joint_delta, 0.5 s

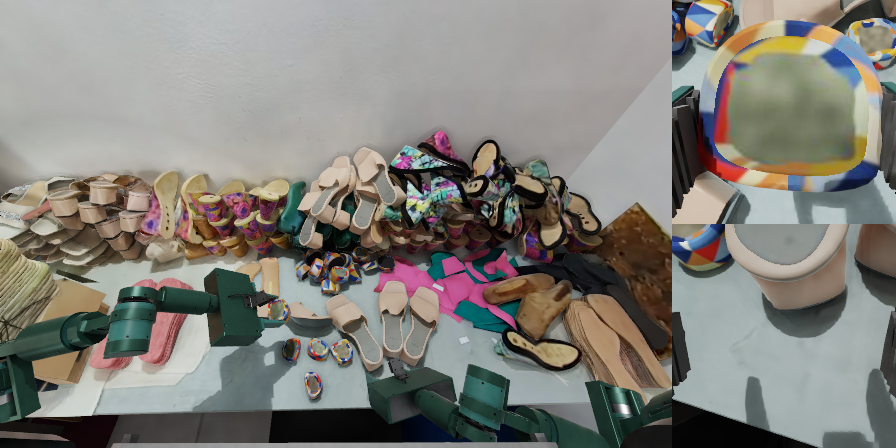R joints -98 81 32 -118 -21 82 59, 205 -118 84, 42 29 -86, 26 -95 -19, 70. L joints 65 63 -30 -120 -26 68 -16, 324 147 189, 23 -58 -78, -93 -36 -1, 58. Torso joints 19. Base. Camera 60 -1 836, 64 0 -77, 0 -100 0

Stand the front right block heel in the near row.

R521477413497399495420499 L500500500500500500500495 B500500500
